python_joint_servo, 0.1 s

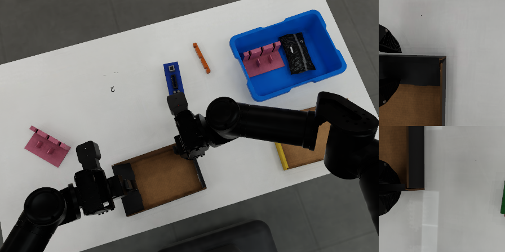R joints -54 -19 84 -76 -139 33 -72, 357 -17 37, -8 0 -100, 5 -100 0, 9. L joints -22 54 -47 -103 125 47 62, 309 201 43, 1 -18 -98, 6 -98 18, 39. Camera 209 37 1024, 23 -7 -97, -29 -96 0
right.servo_j([-0.941, -0.329, 1.460, -1.325, -2.432, 0.579, -1.265])
right.gripper.move(0.009)
left.servo_j([-0.379, 0.935, -0.815, -1.791, 2.186, 0.820, 1.078])
left.gripper.move(0.039)

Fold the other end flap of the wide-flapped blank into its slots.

right.gripper.move(0.000)
left.servo_j([-0.407, 0.885, -0.855, -1.790, 2.187, 0.790, 1.215])
left.gripper.move(0.022)
